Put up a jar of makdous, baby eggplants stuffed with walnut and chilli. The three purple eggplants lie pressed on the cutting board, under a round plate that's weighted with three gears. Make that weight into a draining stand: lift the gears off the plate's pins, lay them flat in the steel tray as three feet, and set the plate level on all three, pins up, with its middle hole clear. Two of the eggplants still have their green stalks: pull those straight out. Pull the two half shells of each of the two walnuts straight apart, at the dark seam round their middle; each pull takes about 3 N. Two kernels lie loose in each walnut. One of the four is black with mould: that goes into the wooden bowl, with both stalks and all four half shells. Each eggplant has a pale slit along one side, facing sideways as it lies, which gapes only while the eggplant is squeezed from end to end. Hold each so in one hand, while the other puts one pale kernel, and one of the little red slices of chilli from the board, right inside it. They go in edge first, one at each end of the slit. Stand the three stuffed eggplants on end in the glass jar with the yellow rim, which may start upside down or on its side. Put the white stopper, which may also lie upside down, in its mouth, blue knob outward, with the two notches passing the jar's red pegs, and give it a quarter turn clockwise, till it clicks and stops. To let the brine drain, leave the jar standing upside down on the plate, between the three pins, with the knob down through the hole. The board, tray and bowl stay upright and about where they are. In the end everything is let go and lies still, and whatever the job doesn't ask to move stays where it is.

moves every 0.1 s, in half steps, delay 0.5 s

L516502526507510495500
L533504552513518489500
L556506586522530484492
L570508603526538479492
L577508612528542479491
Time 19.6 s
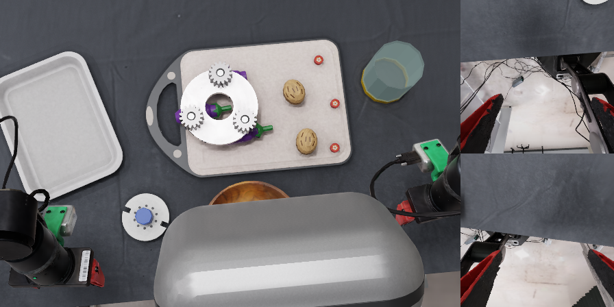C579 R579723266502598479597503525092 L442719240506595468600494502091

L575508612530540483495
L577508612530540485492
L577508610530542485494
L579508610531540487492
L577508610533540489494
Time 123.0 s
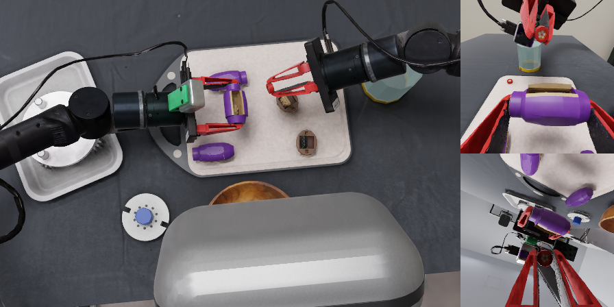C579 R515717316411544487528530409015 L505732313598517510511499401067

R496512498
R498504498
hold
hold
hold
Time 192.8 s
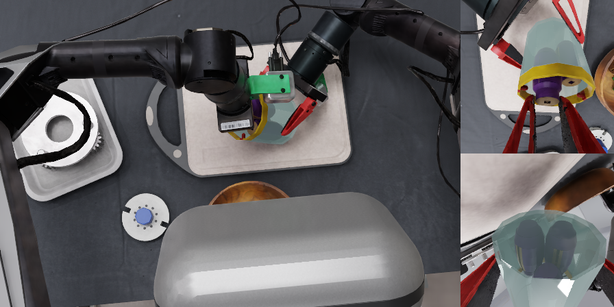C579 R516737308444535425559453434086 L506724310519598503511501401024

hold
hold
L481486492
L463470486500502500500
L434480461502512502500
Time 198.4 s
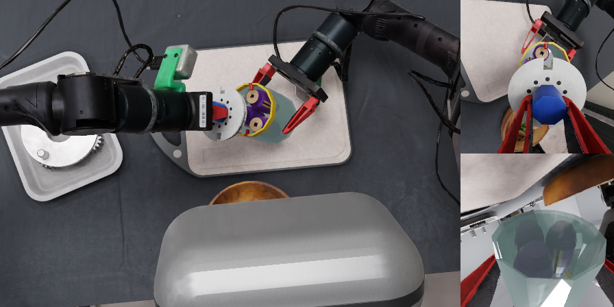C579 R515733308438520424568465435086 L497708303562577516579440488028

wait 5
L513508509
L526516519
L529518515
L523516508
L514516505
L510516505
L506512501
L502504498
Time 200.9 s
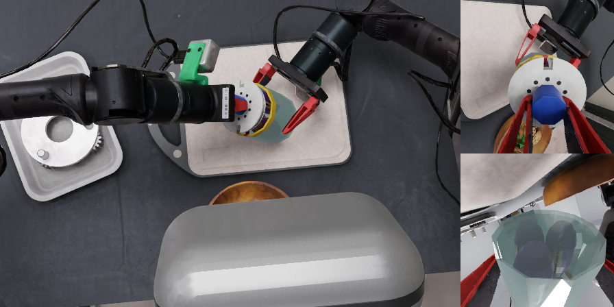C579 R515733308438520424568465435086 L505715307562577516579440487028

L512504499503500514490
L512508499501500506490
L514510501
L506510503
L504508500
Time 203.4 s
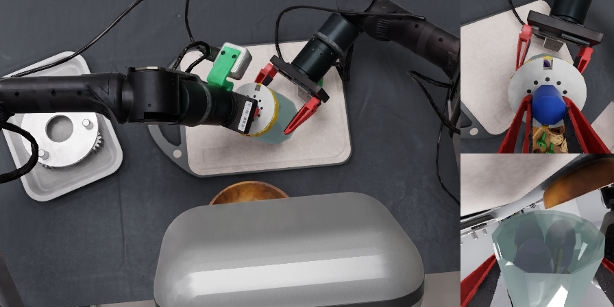C579 R516734308438521425567465435086 L509720308552584516579460454028

L498500498518534502490
L498500498522540502490
L500500498526546503490
L500500498522542502490
L500500498518534502490
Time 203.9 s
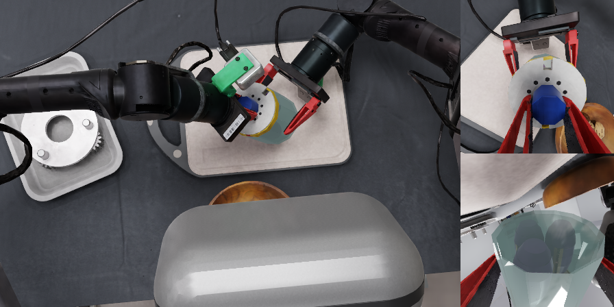C579 R516734308438521425567465435086 L508720308556582513555474421028

L502500498524542502490
L502500498530556503490
L504498498526550503490
L504498498522540504490
L504498498514524503490
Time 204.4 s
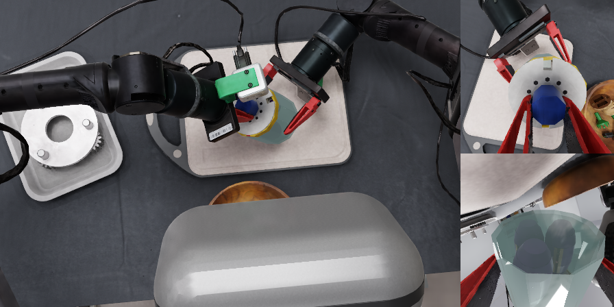C579 R515733308438520424568465435086 L508720308559580508523493403028

L506498497506512501490
R504500496 L509498495504508500490
R505500494 L509498493504506500490
R504500496 L509498493504506500490
R504500496 L506498497504506500490
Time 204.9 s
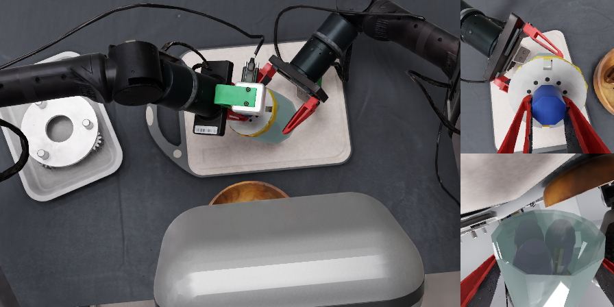C579 R515733309437521425567465434086 L507720309559581503487513402028

R502500496 L506498497504506500490
R502500496 L507498495504506500490
R502500496 L507498495504506500490
L506498497
L504498496
L504498498
L504498498
L504498498
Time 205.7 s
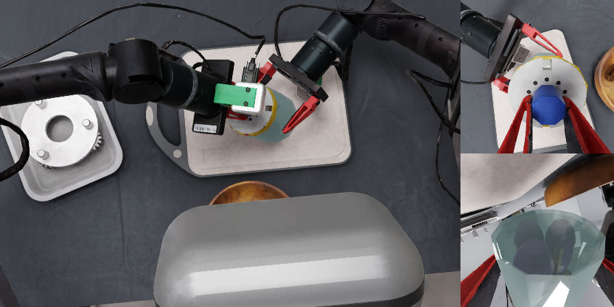C579 R515733309437521425567465434085 L507720309559581502486513402028

L504498498
L504498498
L504498498
L504500498
L504500498
L504498498504504502523
L504500498504504502523
R500504502 L490474495502502500536
R495506512504506500490 L473450493498500500521
R499508514504506498490 L449450507514516483521
R513518511505504494490 L431464527529530469513
R513514511486522480490 L418492536532526461510
R503502510465540470490 L422506536534522459505
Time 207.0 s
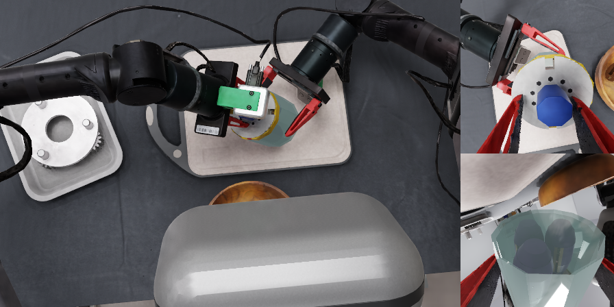C579 R515732307440519423569465437085 L508720309559581503483516403052

R505490507447552469490 L431510531532518461506
R511494507437556468490 L437510532532516463500
R513494507431556471490 L439508532534512465505
R511496507426554475490 L440508532536510465500
R512494505423550482490 L465512529531506471500
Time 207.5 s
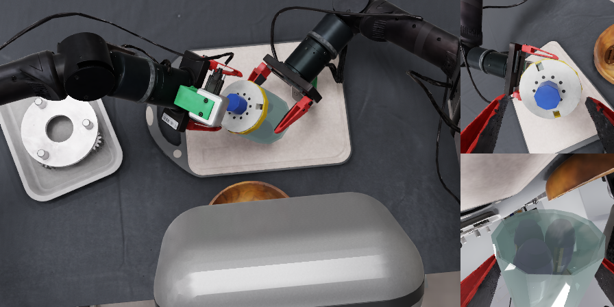C579 R511731308433518428560456433085 L499713310576565500464542417081

R508494503423546488490 L490516523525504474500
R506496501420542494490 L515512512512504485500
R504496498418540500490 L529506507
R501496494419536508490 L528498505
R499494490422530512490 L520494506
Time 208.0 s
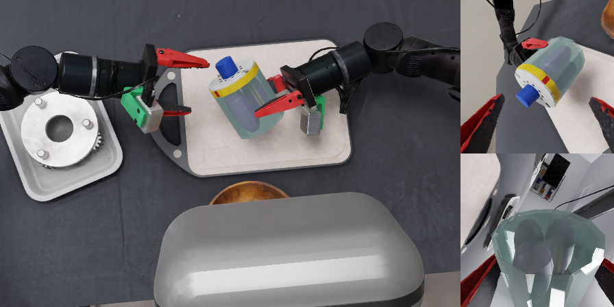C579 R508725312408503461516411457085 L488715316593536502470579446088

R499496486440522512490 L507494507
R500496484459514512490 L499492506
R501498486481506508490 L495492506
R501500486 L495492508
R503498488 L493492507
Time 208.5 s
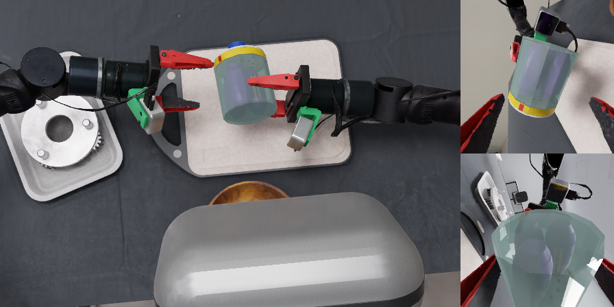C579 R506721316401488503513404525085 L491719318596528501476585453088

R503496488506498503490 L495492506
R503496488506498503490 L495492506
R503496492 L496494504
R500498496 L496496504
L496498502
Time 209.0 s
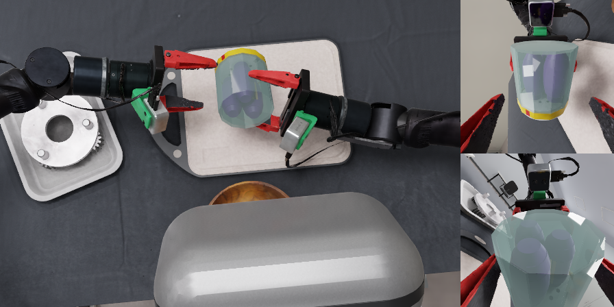C579 R506721315403485517522415549085 L492719318596528501476585453088

hold
hold
hold
hold
hold
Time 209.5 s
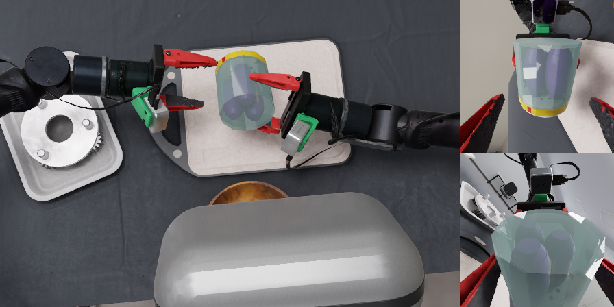C579 R506720314403484516522415547085 L493719318596528501476585453088

L520506502
L540512502500502504500
L552516501
L559514498
L555514497
L553518497
L549516497
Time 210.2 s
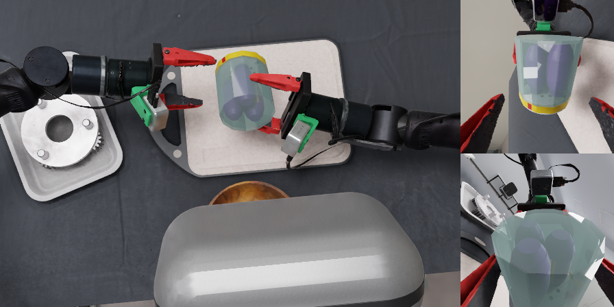C579 R506720314403483516522415547085 L492719319596528503477585453088

L545516496
L533508495500502498472
L519504496500502500472
L510502499500500500476
L510500499500500498476
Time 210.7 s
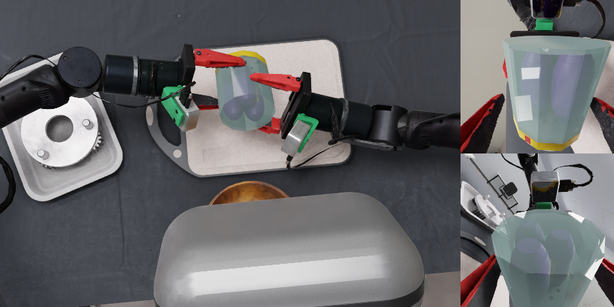C579 R506720314403483516522415547085 L504722319595530502474585453088

L510502499500500498476
L510502499
L510500499
L510500499
L508500497
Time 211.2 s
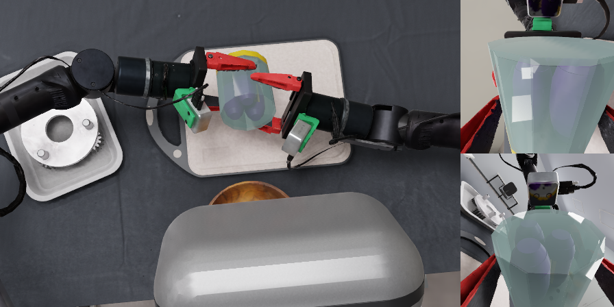C579 R507720314403483516523415547085 L508723319595530501474585453085

R496498498 L506500499
R496498498 L504500498
R496496498 L504500498
R496496496
R496496496
R496496496
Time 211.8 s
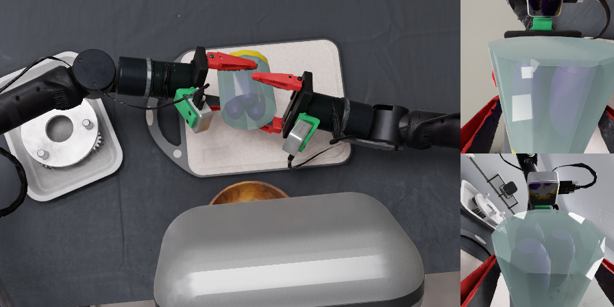C579 R507721314403484517522415547085 L508724319596530501474585453085

R496496496500498500514
R496496496500498500506
R519500494500500500505
R556522508498504496500 L492496497
R580530506496504496500 L488496499
R596538508497508492500 L485498505
R589542513497510490500 L481500506
R579540516495510489500 L485500507
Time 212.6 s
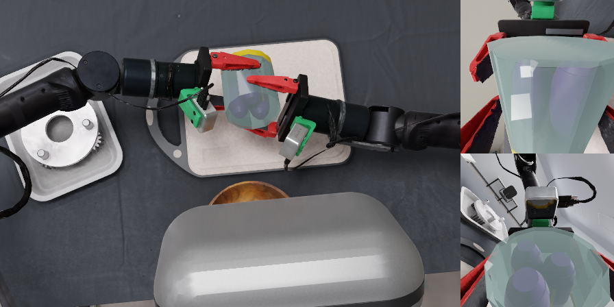C579 R505718312403481514523415547090 L510725320596529503476585453085

R557536518497508490500 L490502503
R539536516497508488500
R527534515495506487500 L510494497
R525534513495506489500 L512492497
R525534513495506489500 L512494497
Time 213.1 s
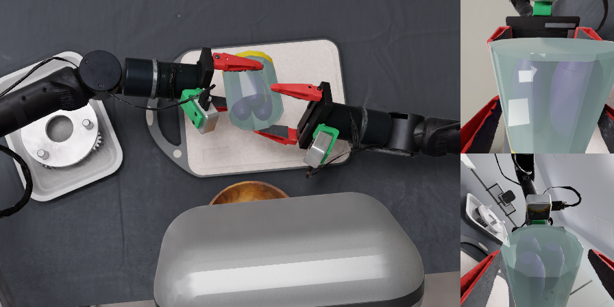C579 R515718309403478512525415546092 L509724319596529501475585453085

R525534513495508489500 L508494497
R519526512497506492500 L504496500
R512518505498502496500
R506510503
R502504500
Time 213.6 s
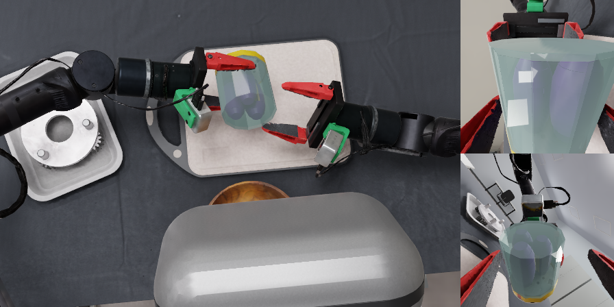C579 R518718309403478512525415546092 L508725319595530502475585453085

hold
hold
hold
hold
hold
